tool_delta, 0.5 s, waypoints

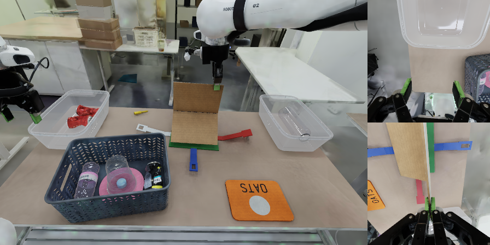R 145 319 646, 14 99 7, 6 -8 100, 5. L -465 356 437, 0 100 -1, 100 0 -1, 73. Camera 555, 3 61 79, 100 -5 0

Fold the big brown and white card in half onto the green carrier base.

R508511563499500500496 L500500500500500500501
